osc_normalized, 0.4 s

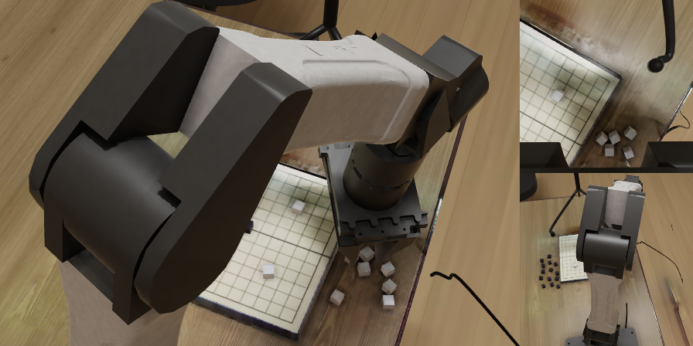R 305 -122 40, 21 13 -97, 48 -88 -1, 24. Camera -99 -167 697, 56 22 -80, 36 -93 0

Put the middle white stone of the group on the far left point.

[0.015, 0.004, -0.061, 0.000, 0.000, 0.000, 0.36]
